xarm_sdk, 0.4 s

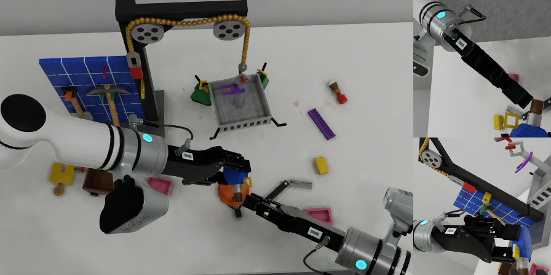R 283 -30 118, 51 85 -14, 32 -35 -88, 22. L 329 2 128, 3 -78 -62, -10 62 -78, 42. Camera 102 53 794, 39 -2 -92, -6 -100 0
right.set_servo_cartesian([282.8, -29.5, 117.5, -99.3, -26.6, -27.2])
right.set_gripper_position(296)
left.set_servo_cartesian([329.2, 2.2, 128.2, -128.6, -3.7, -175.2])
left.set_gripper_position(571)

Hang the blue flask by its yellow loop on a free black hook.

right.set_servo_cartesian([275.9, -42.0, 119.4, -99.4, -26.7, -27.1])
right.set_gripper_position(299)
left.set_gripper_position(401)
